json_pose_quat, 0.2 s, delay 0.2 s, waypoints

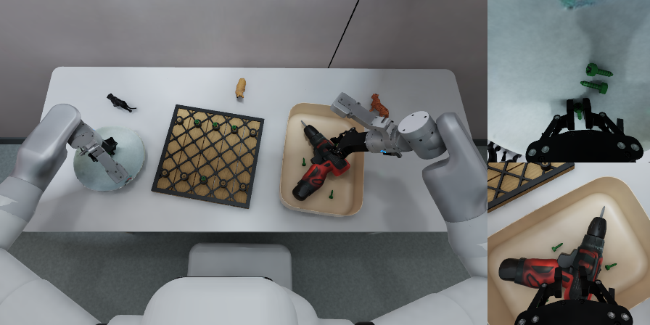R 439 -267 172, 29 41 -87, 81 -58 0, 21. L 466 423 19, 10 9 -99, -69 73 -1, 11. Camera 138 -9 909, 32 -1 -95, 0 -100 1
{"right": {"position": [0.439, -0.267, 0.172], "rotation": [0.118, -0.859, -0.443, -0.229], "gripper": 0.021}, "left": {"position": [0.466, 0.423, 0.019], "rotation": [0.065, -0.368, 0.927, 0.022], "gripper": 0.011}}

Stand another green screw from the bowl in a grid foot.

{"right": {"position": [0.439, -0.266, 0.172], "rotation": [0.118, -0.859, -0.444, -0.228], "gripper": 0.020}, "left": {"position": [0.485, 0.373, 0.069], "rotation": [0.027, -0.501, 0.850, -0.159], "gripper": 0.008}}
